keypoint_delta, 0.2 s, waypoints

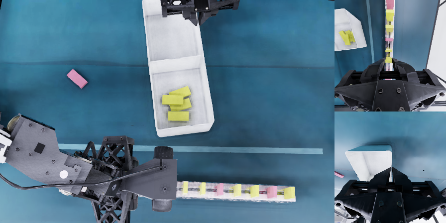R 61 732 412, 1 100 0, 99 -1 11, 2. L -66 704 58, 29 96 0, -1 0 -100, 19. Camera 798, -1 96 27, 100 1 0

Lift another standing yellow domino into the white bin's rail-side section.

R500500500504500500496500500 L501488500500500518499500481
